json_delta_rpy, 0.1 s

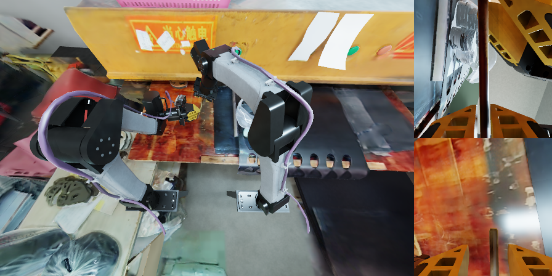R 450 23 270, 31 19 -93, -23 -94 -27, 30. L 364 46 273, 19 -98 -7, 19 -3 98, 7. Camera 48 0 704, 40 0 -92, 1 -100 0

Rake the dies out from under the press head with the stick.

{"right": {"position": {"x": -0.1, "y": 0.0, "z": -0.5}, "rotation": {"roll": 0.1, "pitch": 0.2, "yaw": 0.0}}, "left": {"grip": 0.00}}
